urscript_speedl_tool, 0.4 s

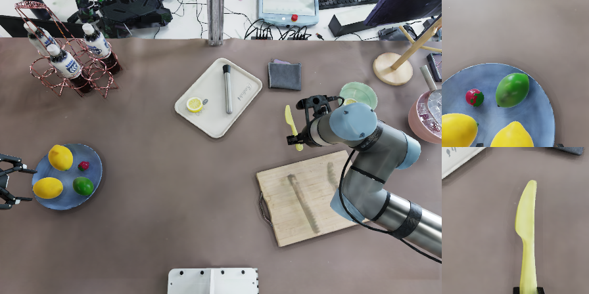R 266 738 297, -4 97 25, 98 -1 20, 20. L -534 700 137, 47 88 4, 8 0 -100, 75. Camera 816, 1 94 35, 100 -1 0

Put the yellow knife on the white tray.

speedl(in_tool([0.162, -0.234, 0.043, 0.02, 0.00, -0.01]), a=5) # right
rq_move(255) # right
speedl(in_tool([0.000, 0.000, 0.000, 0.00, 0.00, 0.00]), a=5) # left
rq_move(35) # left
